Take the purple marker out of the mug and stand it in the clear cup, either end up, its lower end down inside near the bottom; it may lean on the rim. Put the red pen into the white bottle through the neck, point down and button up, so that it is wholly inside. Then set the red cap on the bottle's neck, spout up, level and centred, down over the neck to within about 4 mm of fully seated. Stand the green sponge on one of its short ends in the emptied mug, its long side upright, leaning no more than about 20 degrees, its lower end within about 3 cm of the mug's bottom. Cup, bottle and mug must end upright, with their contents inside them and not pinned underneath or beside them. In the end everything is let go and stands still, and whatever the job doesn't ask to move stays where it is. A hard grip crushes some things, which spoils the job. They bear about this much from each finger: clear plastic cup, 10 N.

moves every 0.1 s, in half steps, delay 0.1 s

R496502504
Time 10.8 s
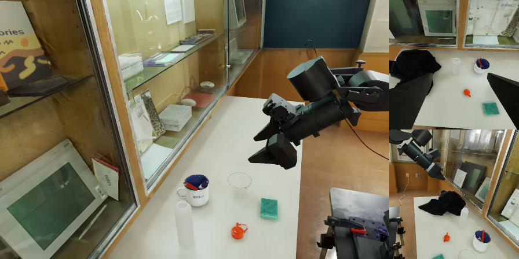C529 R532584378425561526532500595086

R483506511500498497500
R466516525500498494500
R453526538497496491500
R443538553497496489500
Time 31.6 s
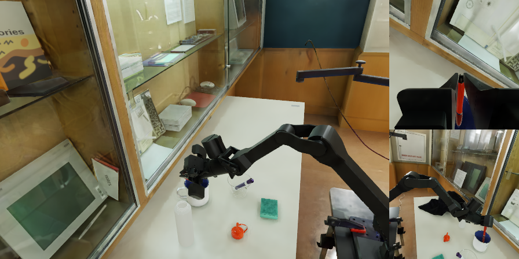C529 R481645436418545536511451586006

R500474500
R500488500
hold
hold
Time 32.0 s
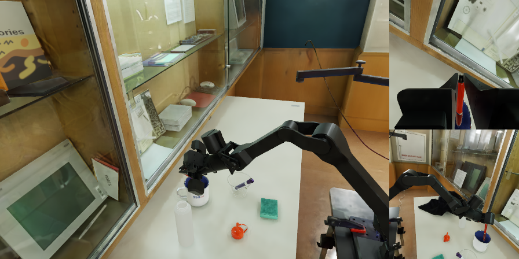C529 R481641436418545536511451586006

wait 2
R499490490499500504500
R492464466496504513500
R487432432488506525500
R486402402481506538500
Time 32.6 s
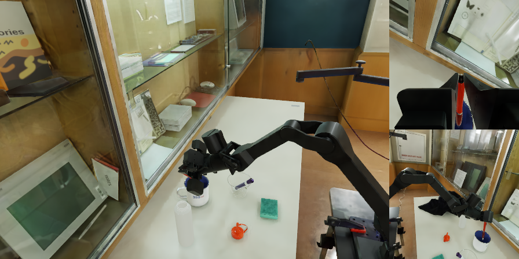C529 R480637431416541536515454587006

R494390383474504545500
R509388374470504549500
R520394377468502548500
R528410391470498543500
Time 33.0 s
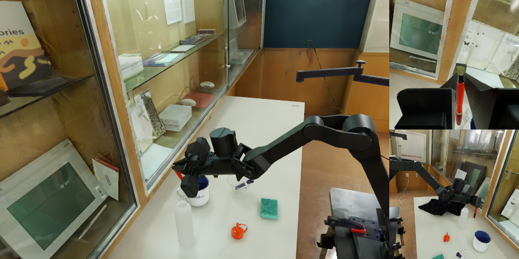C529 R480615409408520534529477593006

R529430416474496536500
R522458448483498522500
R510484479493500507500
R503496497
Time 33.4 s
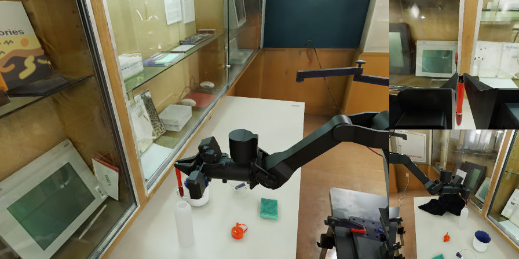C529 R484603394405505531531498595006

hold
hold
hold
hold
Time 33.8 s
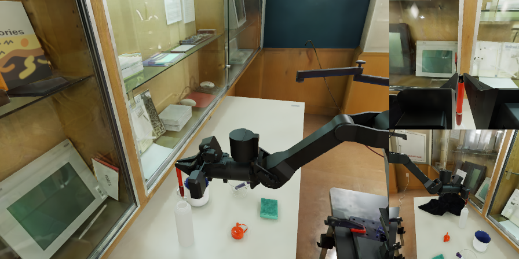C529 R484602394405506532532498595006

R500512500
R499526499
R499532499499500499500
R499532501
R499530501499500496500
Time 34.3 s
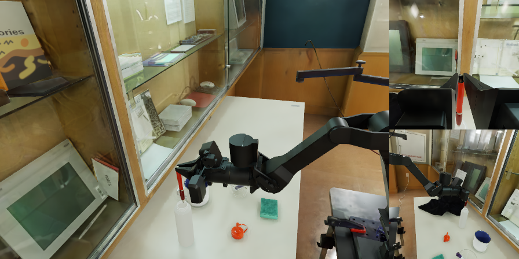C529 R484607394405506532532498595006

R500530503
R499532499
R500534500
R500532500
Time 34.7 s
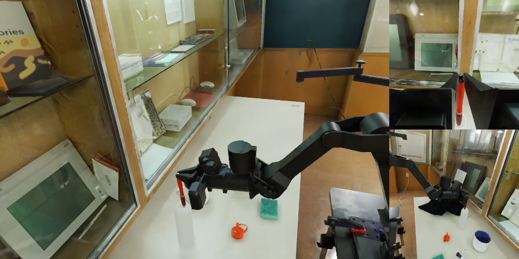C529 R484613394405508532532498595006

R499532499
R500532500
R501532501
R500532500
